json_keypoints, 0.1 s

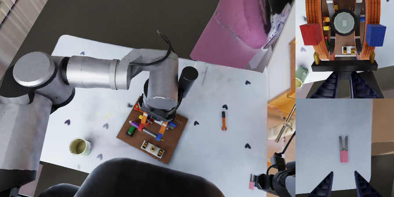R 197 -462 67, 1 0 -100, -10 -100 0, 38. L 330 5 255, 0 1 -100, -25 -97 -1, 22. Camera 140 -12 915, 36 8 -93, 23 -97 0
{"right": {"points": [196.4, -462.3, 187.1, 200.0, -433.2, 67.2, 194.4, -490.9, 67.1]}, "left": {"points": [330.3, 4.2, 374.9, 325.2, -15.2, 254.7, 335.5, 25.4, 255.0]}}

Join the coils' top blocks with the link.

{"right": {"points": [196.1, -462.4, 187.1, 199.6, -433.3, 67.2, 194.0, -491.1, 67.0]}, "left": {"points": [336.5, 3.0, 374.9, 334.1, -5.8, 254.8, 339.0, 13.6, 255.0]}}
